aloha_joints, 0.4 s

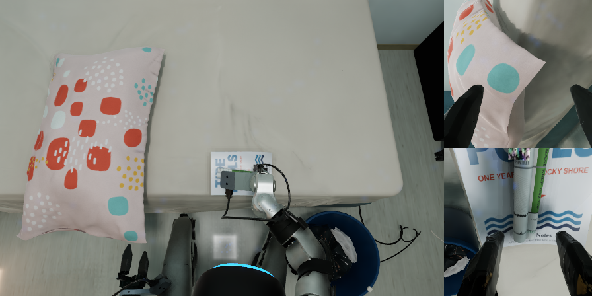R joints -66 -21 55 27 -37 43 60, 343 -58 68, 30 1 -95, 95 8 30, 48. L joints 20 18 -3 37 59 -22 57, 75 266 44, 94 17 -28, -22 -30 -93, 78. Camera 161 22 915, 29 5 -96, 14 -99 0
[0.358, 0.309, -0.059, 0.650, 1.036, -0.391, 0.996, 1.00, -1.156, -0.362, 0.955, 0.469, -0.647, 0.745, 1.039, 0.62]

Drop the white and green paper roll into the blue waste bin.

[0.358, 0.309, -0.059, 0.650, 1.036, -0.391, 0.996, 1.00, -1.216, -0.198, 0.913, 0.941, -0.578, 0.489, 0.833, 0.38]
